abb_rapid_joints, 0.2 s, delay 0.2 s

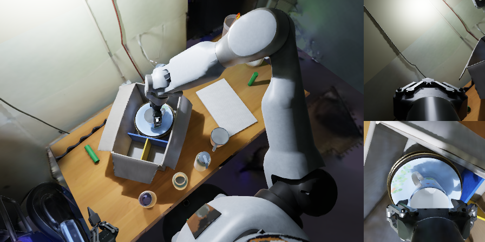R joints -127 -72 58 92 -79 26 19, 521 -115 129, 12 22 -97, -90 44 -1, 102. L joints -39 67 140 -139 26 -13 -27, 316 260 291, 99 -8 10, 1 -75 -66, 0. Camera 147 11 963, 30 -25 -92, -63 -77 0
T_ROB_R: MoveAbsJ [-126.9,-71.9,58.3,91.9,-79.1,25.8,19.1], vmax, fine, tool0;
T_ROB_R: g_MoveTo 101.7;
T_ROB_L: MoveAbsJ [-39.3,67.4,140.1,-139.5,26.0,-13.4,-26.7], vmax, fine, tool0;
T_ROB_L: g_MoveTo 0.0;

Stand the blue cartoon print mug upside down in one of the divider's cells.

T_ROB_R: MoveAbsJ [-127.0,-71.9,58.2,91.7,-79.1,25.7,19.1], vmax, fine, tool0;
T_ROB_R: g_MoveTo 61.4;
